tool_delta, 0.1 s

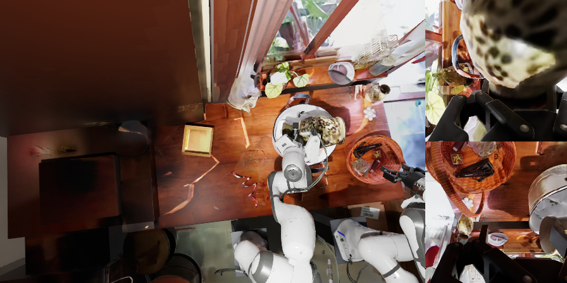R 776 1175 39, -9 88 47, -99 -4 -11, 89. L 397 1287 211, 28 76 59, 8 60 -80, 81. Camera 1401, 0 99 13, 100 0 0

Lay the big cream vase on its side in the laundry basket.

L505488490505503494461
